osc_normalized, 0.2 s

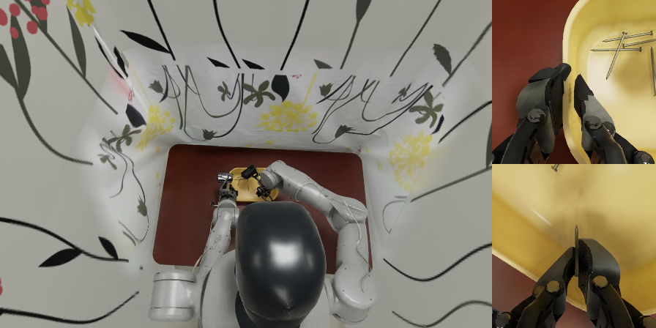R 408 -30 45, -7 17 -98, 66 -73 -17, 2. L 443 125 50, 74 2 -68, 0 -100 -3, 3. Camera 63 53 1332, 36 -1 -93, 0 -100 1

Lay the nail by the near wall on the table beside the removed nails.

[0.010, -0.027, 0.140, 0.000, 0.000, 0.000, 1.00, 0.000, 0.000, 0.000, 0.000, 0.000, 0.000, 1.00]
